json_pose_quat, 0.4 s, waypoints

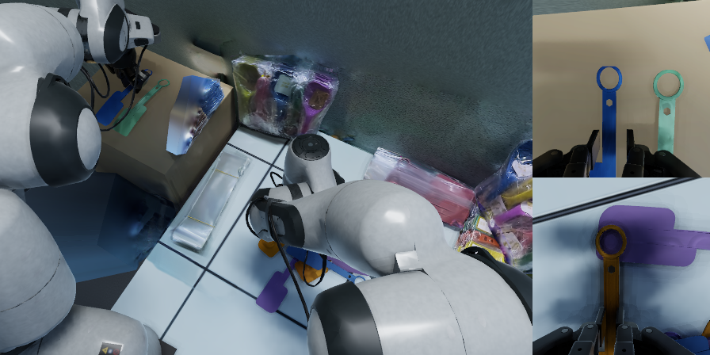R 462 58 12, 0 1 -100, -32 -95 -1, 15. L 558 587 168, 5 13 -99, -8 -99 -13, 32. Camera 84 -38 954, 43 20 -88, 43 -90 0
{"right": {"position": [0.462, 0.058, 0.012], "rotation": [0.003, -0.987, 0.161, 0.000], "gripper": 0.015}, "left": {"position": [0.558, 0.587, 0.168], "rotation": [0.066, -0.997, 0.042, -0.023], "gripper": 0.032}}

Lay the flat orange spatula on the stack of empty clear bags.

{"right": {"position": [0.462, 0.058, 0.078], "gripper": 0.000}, "left": {"position": [0.558, 0.588, 0.251], "rotation": [0.067, -0.997, 0.042, -0.022]}}
